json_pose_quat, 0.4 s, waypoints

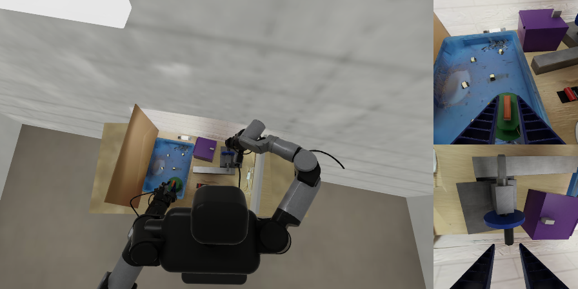R 428 -93 155, 2 23 -97, 4 97 23, 37. L 236 224 87, 82 -26 -51, -30 -95 0, 28. Camera 66 -12 1362, 30 0 -95, 2 -100 1
{"right": {"position": [0.428, -0.093, 0.155], "rotation": [0.005, 0.022, 0.993, 0.115], "gripper": 0.037}, "left": {"position": [0.236, 0.224, 0.087], "rotation": [0.074, 0.859, -0.135, 0.487], "gripper": 0.028}}

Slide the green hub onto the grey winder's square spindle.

{"right": {"rotation": [0.005, 0.022, 0.993, 0.116], "gripper": 0.036}, "left": {"position": [0.238, 0.226, 0.063], "rotation": [0.080, 0.865, -0.141, 0.475]}}
